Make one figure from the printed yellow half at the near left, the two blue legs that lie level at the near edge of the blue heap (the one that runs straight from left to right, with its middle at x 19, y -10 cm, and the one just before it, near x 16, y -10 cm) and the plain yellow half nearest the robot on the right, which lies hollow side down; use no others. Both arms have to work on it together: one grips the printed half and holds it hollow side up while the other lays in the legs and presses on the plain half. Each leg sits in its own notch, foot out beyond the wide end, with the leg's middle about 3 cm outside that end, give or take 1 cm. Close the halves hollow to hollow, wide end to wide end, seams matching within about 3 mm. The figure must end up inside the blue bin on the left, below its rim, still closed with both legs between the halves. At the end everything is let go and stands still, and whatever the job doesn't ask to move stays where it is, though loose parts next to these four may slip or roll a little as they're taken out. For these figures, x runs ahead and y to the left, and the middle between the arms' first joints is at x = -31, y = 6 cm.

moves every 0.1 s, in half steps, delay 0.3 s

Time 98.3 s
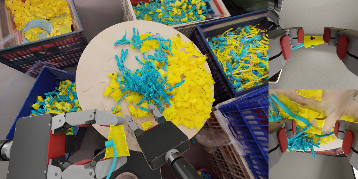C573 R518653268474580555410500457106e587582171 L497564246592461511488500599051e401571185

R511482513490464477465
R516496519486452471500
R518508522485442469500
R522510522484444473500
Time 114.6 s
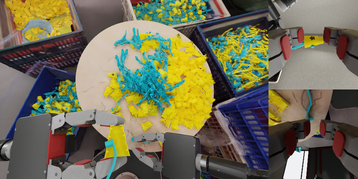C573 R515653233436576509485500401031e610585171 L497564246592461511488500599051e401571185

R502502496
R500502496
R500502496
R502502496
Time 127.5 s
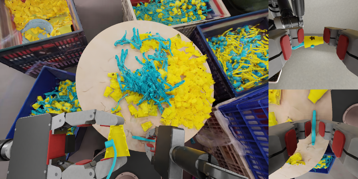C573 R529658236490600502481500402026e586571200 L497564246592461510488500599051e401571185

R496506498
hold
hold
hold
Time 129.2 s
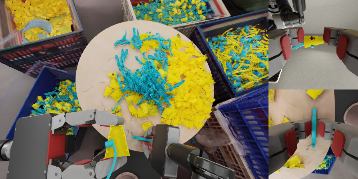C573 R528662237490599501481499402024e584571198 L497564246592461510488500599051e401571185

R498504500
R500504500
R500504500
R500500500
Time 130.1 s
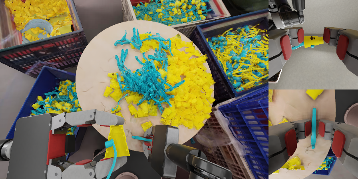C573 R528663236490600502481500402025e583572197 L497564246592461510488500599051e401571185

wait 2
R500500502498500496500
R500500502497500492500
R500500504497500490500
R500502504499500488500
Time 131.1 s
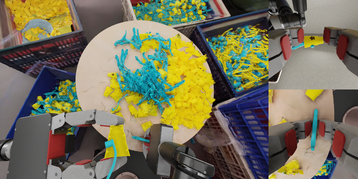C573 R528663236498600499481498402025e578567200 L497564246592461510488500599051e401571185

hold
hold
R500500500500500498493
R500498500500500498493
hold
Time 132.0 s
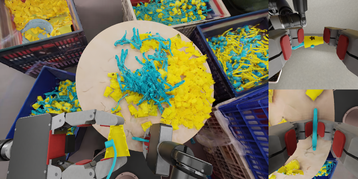C573 R528663236498600499481498402018e577567200 L497564246592461510488500599051e401571185

R500500500500500500494
R500502500500500500494
hold
hold
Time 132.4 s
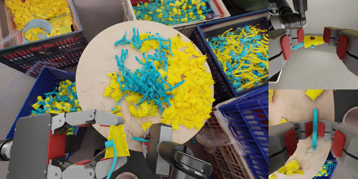C573 R528663236498600499481498402013e577567200 L497564246592461510488500599051e401571185

hold
hold
hold
hold
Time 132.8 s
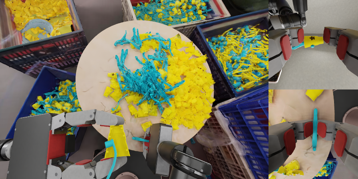C573 R528663236498600499480498402011e577566200 L497564246592461510488500599051e401571185

hold
R500492500
R500482500
R500470502
R498460502
R498468502
R498480500
R500490500
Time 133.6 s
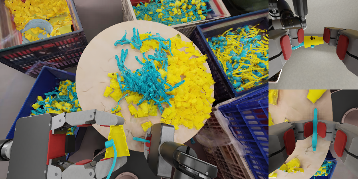C573 R529658236499600498481498402011e576566201 L497564246592461510488500599051e401571185

hold
hold
hold
R500490500500502506500 L498500500500498500500
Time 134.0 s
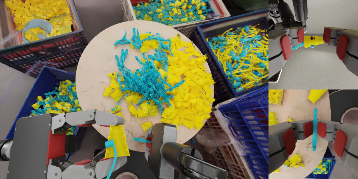C573 R529655236499600499481498402011e576566201 L497564246592461510488500599051e401571185

R500478502499504512500
R502456502496510524500 L500504500500496498500
R504438502495516534500 L498502502500492498500
R505424506493520542500 L498502500498492500500e504528454
R505412506490520545500e563522493 L498504498500490500500
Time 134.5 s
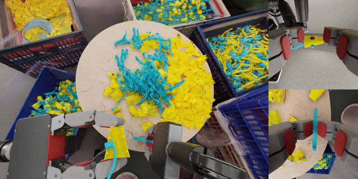C573 R528648237488599498477495403011e581568200 L497564245591461511487499599051e401573182

R507408509488520547500e555516494 L496504500500490498500
R509410509488520547500 L496504500500490498500
R505410508486520545500 L498502500500490500500
R505410508484518545500 L498504498500492500500
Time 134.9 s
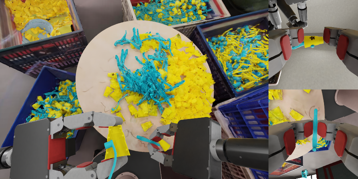C573 R529630237455589494468477408011e592573198 L497565245590460518481500598051e402577175

R501406508478518544500 L496504498500490498500
R498404506474516542500 L496502500500490498500
R488402503467514535500 L498502500500492500500
R480400498459514531500 L498500500500492500500
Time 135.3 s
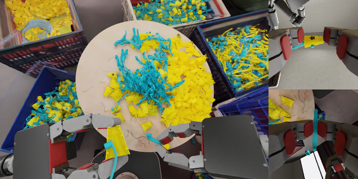C573 R529610238426567492467454418011e597573198 L497566246588460524474499596051e403580168

R472396496456510528500
R468398495452508528500 L496498500
R468396493450504526500 L496498500
R469396491450502524500
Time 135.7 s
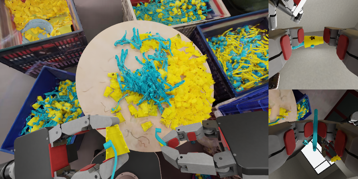C573 R525588238411543484475424440011e597568204 L496566246587459528469500595051e405581164

R468400493452500522500
R467404491452496522500
R459420491454496520500
R453438488458496519500
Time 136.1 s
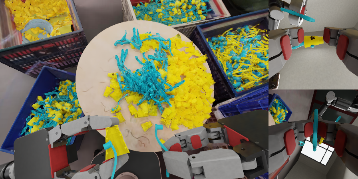C573 R519566236405517474490404475011e595563209 L496566246587459528469499595051e405581163

R453460486467498515500
R455480486475500512500
R469492489483500507500
R483496493492500503500
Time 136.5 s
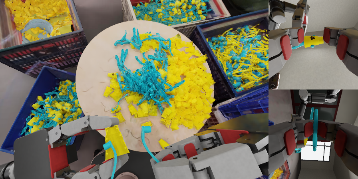C573 R509551234405494470504400505011e590561209 L496566245587459528469499595051e405581163

R492498497e507512491
Re510512495
hold
hold
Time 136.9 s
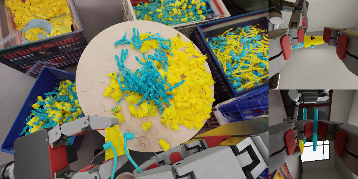C573 R504549233405488471508401514011e586562206 L496566245587459528469499595051e405582163

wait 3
R500506500
R498512498502498502500
R498516496504496502500
R498522496504494502500
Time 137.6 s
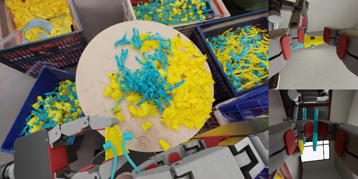C573 R504550233405488471508401514011e588563206 L496566245587459528469499595051e405582163

R496524496506494502500
R496522496504494502500
R498518496502496502500e525498512
R500512498502498502500e521500508
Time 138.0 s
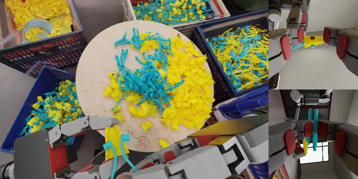C573 R503555231407487467510401511011e591563207 L496566245587459528469499595051e405582163

R500508498
hold
hold
hold
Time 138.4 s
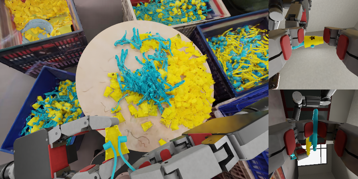C573 R503557231408486464512401510011e594562209 L496566245587459528469499595051e405582163

R500500500502498494500
R500502500503498490500
R500502500503500490500
R498502498505500490500
R498500500502500494500
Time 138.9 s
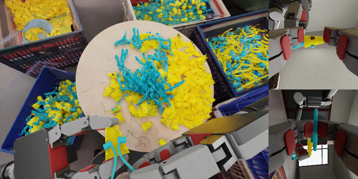C573 R503558231407490464508401509011e594562210 L496566246587459528469499595051e405582163

hold
hold
hold
R500502498
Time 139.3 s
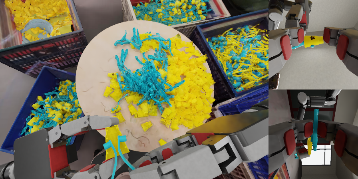C573 R503558231407495464503400507011e593562210 L496566246587459528469499595051e405582163

R498502496
R498502496
R500504498
hold
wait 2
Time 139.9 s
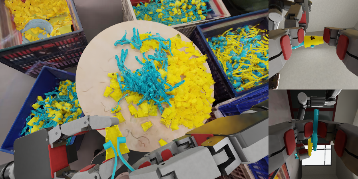C573 R503558231407495464503400507011e592562209 L496566246587459528469499595051e405582163

hold
R500502498
R500504500498500500500
hold
R500504500496498498500
R500504500494498498500
R500504500494500498500
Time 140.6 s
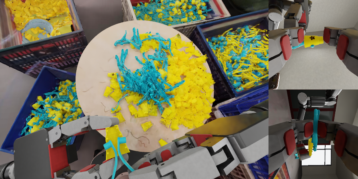C573 R503558230407494464503400507011e593562209 L496566246587459528469499595051e405582163

R500506498494500498500
R500506498494500500500
R500504500492500499500e512508497
hold
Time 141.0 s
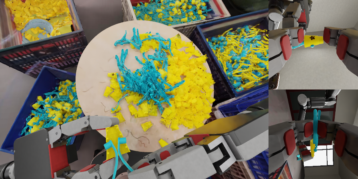C573 R503559230407495463501401511011e593562209 L496566246587459528469499595051e405582163

R500504498
hold
hold
hold
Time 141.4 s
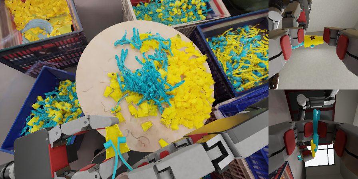C573 R502560230407493463501401514011e594563209 L496566246587460529469500595051e405582163

hold
R500500500500500500511
R500500500500500500511
R502500500500500500509
R502500498502500500508
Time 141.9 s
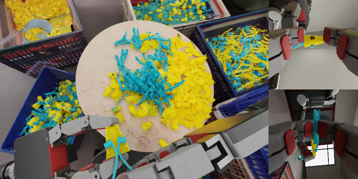C573 R502560230407494463501401515019e594563209 L496566246587460529468500595051e405582163

R502500498
R504500498
hold
hold
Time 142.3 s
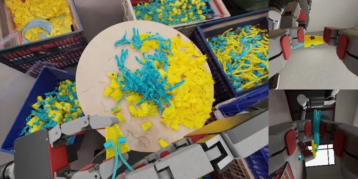C573 R503560230407494463501401515025e594563209 L496566246587460529468500595051e405582163

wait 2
R510500503
R519502508
R539504517500500500540
R554504523500500498540
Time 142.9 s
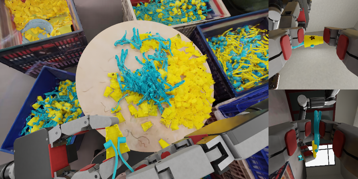C573 R504561230407494463500401514026e596562210 L496566246587460529468500595051e405582163

R559522519514500495524
R561540513531498493514
R560566503549492486500
R559588495564488481500
